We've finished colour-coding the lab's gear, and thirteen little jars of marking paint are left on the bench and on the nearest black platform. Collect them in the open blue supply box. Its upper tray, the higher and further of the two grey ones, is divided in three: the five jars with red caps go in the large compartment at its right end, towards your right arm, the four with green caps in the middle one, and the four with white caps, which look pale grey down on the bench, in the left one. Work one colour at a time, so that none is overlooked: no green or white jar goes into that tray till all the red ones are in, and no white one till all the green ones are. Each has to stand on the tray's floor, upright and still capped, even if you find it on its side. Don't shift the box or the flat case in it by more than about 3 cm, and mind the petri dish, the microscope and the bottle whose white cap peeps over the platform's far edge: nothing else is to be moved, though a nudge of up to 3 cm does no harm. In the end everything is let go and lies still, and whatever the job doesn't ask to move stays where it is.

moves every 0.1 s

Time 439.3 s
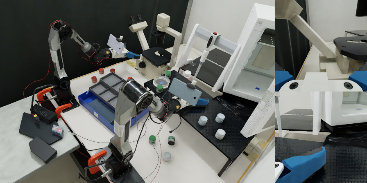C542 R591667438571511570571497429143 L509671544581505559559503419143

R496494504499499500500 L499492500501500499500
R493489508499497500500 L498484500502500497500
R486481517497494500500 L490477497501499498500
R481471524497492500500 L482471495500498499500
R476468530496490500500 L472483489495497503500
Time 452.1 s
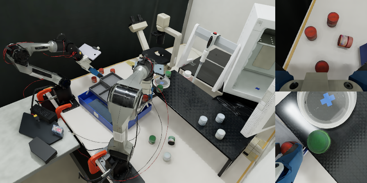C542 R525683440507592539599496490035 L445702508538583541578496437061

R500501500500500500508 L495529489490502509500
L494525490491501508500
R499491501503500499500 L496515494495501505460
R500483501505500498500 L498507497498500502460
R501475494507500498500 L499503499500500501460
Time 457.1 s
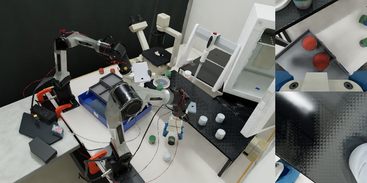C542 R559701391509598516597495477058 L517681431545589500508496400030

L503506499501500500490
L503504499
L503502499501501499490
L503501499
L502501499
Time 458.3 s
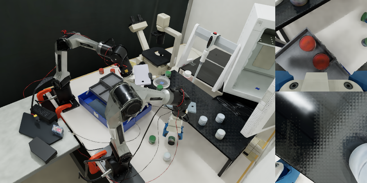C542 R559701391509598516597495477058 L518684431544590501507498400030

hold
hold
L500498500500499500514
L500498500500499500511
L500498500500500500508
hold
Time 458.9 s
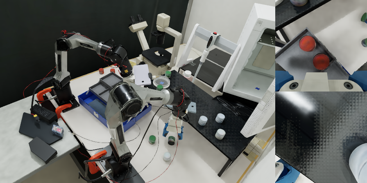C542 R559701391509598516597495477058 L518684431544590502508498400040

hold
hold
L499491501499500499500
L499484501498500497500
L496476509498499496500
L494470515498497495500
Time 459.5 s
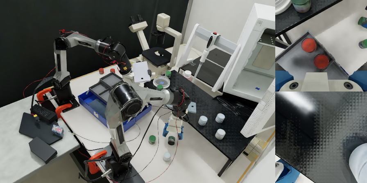C542 R559701391509598516597495477058 L518679431547588501508496400040

L489477527498495497500
L486486537498493499500
L483497543499492500500
L482503543500492501500
L483504543500493501500
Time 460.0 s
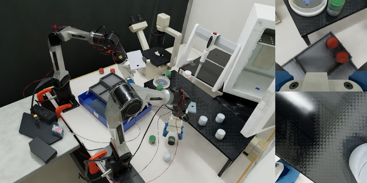C542 R559701391509598516597495477058 L512674447549587505518495402040

L486503541499493500500
L486503541499493499500
L486504540499492498500
L485506540499492498500
L485506539499493498500
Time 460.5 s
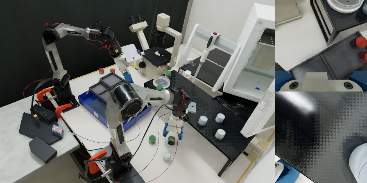C542 R559701391509598516597495477058 L506675462549587510528495404040

L485506539499493499500
L486506539499492499500
L485506538500492498506
L485507538500492498506
L484507539500492498505
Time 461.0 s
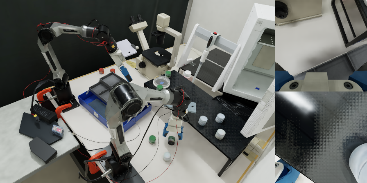C542 R559701391509598516597495477058 L499678481548586516540495409046

L484508539500492498500
L484508538500492498500
L483509537500492498500
L483510537500492498506
L483511537501492498506
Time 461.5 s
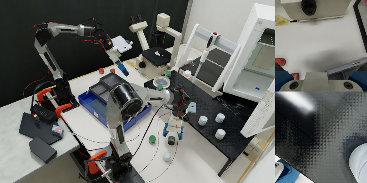C542 R559701391509598516597495477058 L491681497547585523551495414052

L482511536501492498505
L482511536501492498500
L482512536501492498500
L482513536501492497500
L481513536501492497505
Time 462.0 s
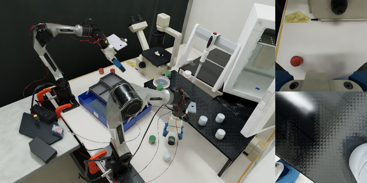C542 R559701391509598516597495477058 L483686513544584530561496421057

L481513535501492498505
L483513533502492498500
L485513529502493498500
L490511519501495498500
L491511515500496499500
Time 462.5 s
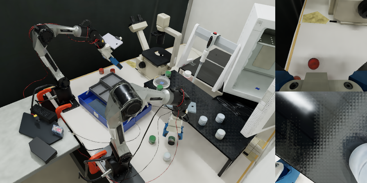C542 R559701391509598516597495477058 L476690525543583537569497427060

L493512513500496499500
L494511510
L495512509
L495513508499498500500
L496511506
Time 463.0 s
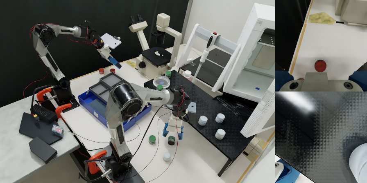C542 R559701391509598516597495477058 L474692529542582539571497430060

L497512503
L498513501
L499514500498499501500
L499514499497499502500
L499514498497499502500
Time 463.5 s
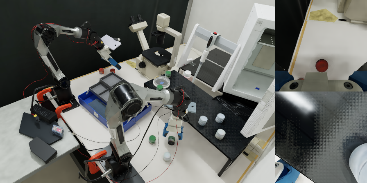C542 R559701391509598516597495477058 L473696529541583538571497430060

L499513499497500502500
L499510499
L499507500
L499505500
L499504500
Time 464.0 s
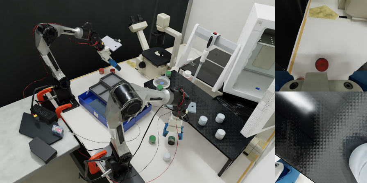C542 R559701391509598516597495477058 L473697529540584537571497430060

L499504500
L499504500
L500504500
L500503500
hold
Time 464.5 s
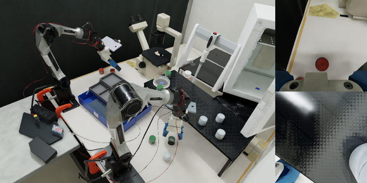C542 R559701391509598516597495477058 L473698529540584536571496430060

hold
hold
hold
hold
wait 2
L498514496497500503500
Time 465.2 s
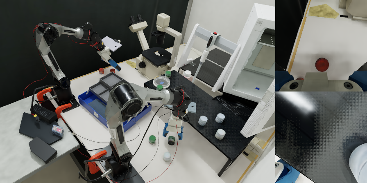C542 R559701391509598516597495477058 L473699529540584536571496430060

L498527494495500506500
L497529493494500506500
L497525494495501506500
L499513496497501503460
L499505499499501501460
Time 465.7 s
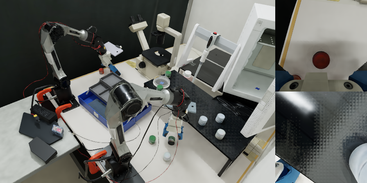C542 R559701391509598516597495477058 L472708527534589529571496430038

L500500500500500500460
L500499501501500500470
L500499501501500500470
L500499500501500500470
L501491502502500498490
L502483504504499497490
L508473498504503497490
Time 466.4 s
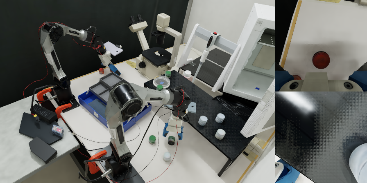C542 R559701391509598516597495477058 L472707527535589530571496430030

L513465492504506497490
L518463482503510498490
L521464476503512498490
L522468470502513499490
L522470468501514499490
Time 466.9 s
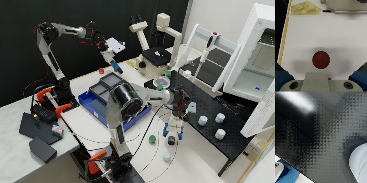C542 R559701391509598516597495477058 L479696519540587528561497421030

L522471467501514499490
L522471467501515499490
L521472466501515498490
L521472465501515498490
L521472464501515498490
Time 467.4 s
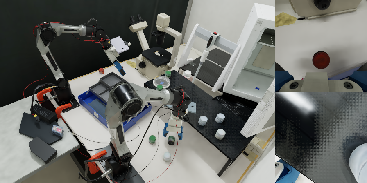C542 R559701391509598516597495477058 L488687506546587520543498410030

L521472464501514498490
L520474463501514498490
L519476463501515499490
L519478462501515499490
L519480461501515500490
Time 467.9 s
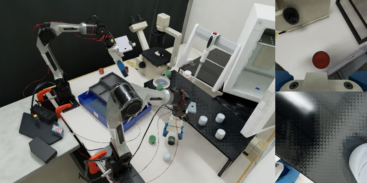C542 R559701391509598516597495477058 L497678491551585511524499403030

L518483460500515500490
L516485459500515500490
L515487458500516500490
L515488457501516500490
L515489457501515500490
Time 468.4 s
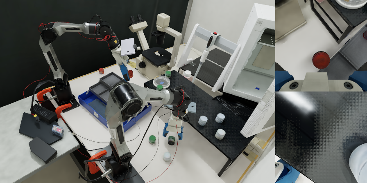C542 R559701391509598516597495477058 L504674475552585501503499400030

L515490457500515500490
L516491457500515500490
L516491457501515500490
L517493458501515499490
L518494458501515499490
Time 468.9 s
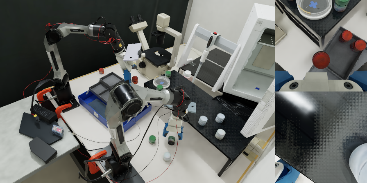C542 R559701391509598516597495477058 L511672459552585492483501401030

L521497461501515499490
L523500464501514498490
L516499475501510499490
L511506484501506500490
L509510490500504502490
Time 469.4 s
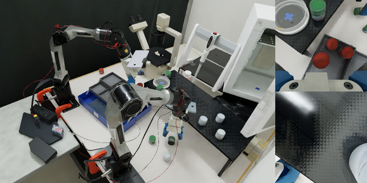C542 R559701391509598516597495477058 L517675448549586486470502405030

L506508493
L505508494500502502490
L503507495
L503504496500501501490
L503504496
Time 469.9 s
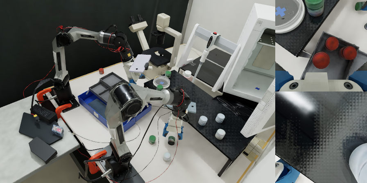C542 R559701391509598516597495477058 L518679447546588485468501405030

L502505496500501501490
L502503496
L502503496500501501490
L502503496
L501504496500501501490
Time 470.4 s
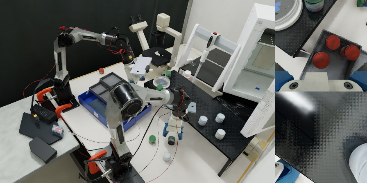C542 R559701391509598516597495477058 L518683447543589486468500405030

L501503496
L501502496500501501490
L501502496
L501501496
L501498497
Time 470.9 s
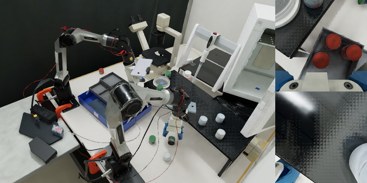C542 R559701391509598516597495477058 L518685447541590486468500405030

L501496497
L501496497
L501497497
L501497497
L501496497
L501497498
L501498498
hold
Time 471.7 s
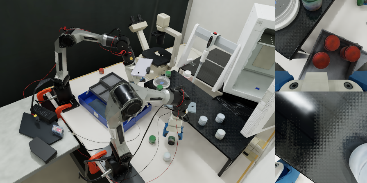C542 R559701391509598516597495477058 L519684446542590485468500405030

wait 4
L499500500500500501514
L499500500500500500511
L499500500500500500508
hold
hold
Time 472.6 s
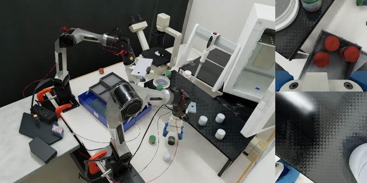C542 R559701391509598516597495477058 L519684446542590485468500405040

hold
L499492501500500498500
L499484501500500496500
L493476506499498495500
L487471510499495494500
L481478522498491495500
L477487532498487496500
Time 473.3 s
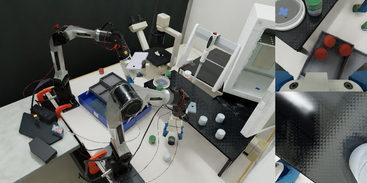C542 R559701391509598516597495477058 L514676448548587486471500404040

L477495540498485497500
L480498544499484496500
L481499545499484496500
L482499544499484496500
L482500544500483496500
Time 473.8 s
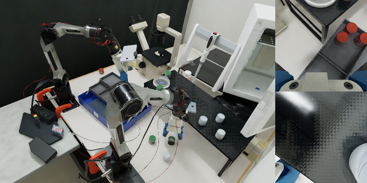C542 R559701391509598516597495477058 L504676464552585494492497400040

L482501544500483495500
L481501544500483495500
L481501545500484495500
L480501544500484495500
L480501544501484496500
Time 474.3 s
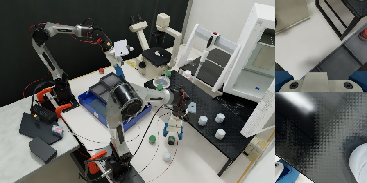C542 R559701391509598516597495477058 L495678480556583505514496401040

L480501543501483496506
L479501543501483496506
L478502543501483496505
L477503543502483496500
L477504542502483496500
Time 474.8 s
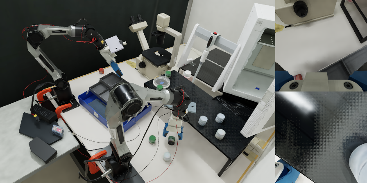C542 R559701391509598516597495477058 L486680495557580517535495407048

L476504542502483496500
L475505541502483496506
L474506540502483497506
L473508539502483497505
L472509538502483497500
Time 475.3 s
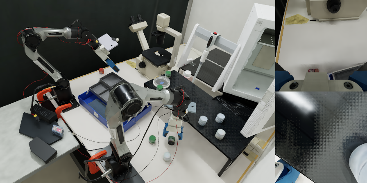C542 R559701391509598516597495477058 L477684508554579529553494416054

L471510536503483497500
L470510535503483498500
L469511535503484498505
L469512534503484498505
L471512532503485498500
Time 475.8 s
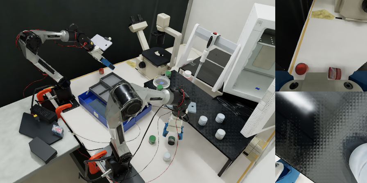C542 R559701391509598516597495477058 L463691522547577543573494431060

L474511528503487498500
L482506520503491499500
L485505517503492499500
L486505516502493499500
L489504513502494499500
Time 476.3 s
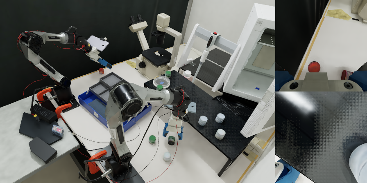C542 R559701391509598516597495477058 L457694528542576549580495440060

L490504511502495499500
L491505510502496500500
L492504508501497500500
L493505507501497500500
L494507506500498501500
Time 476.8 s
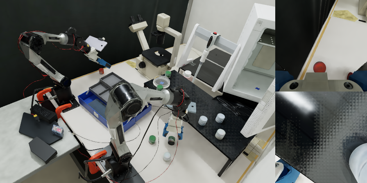C542 R559701391509598516597495477058 L454696531540575552583495444060

L496509504
L497510503499499502500
L497510502498499502500
L497510502498499502500
L497507502
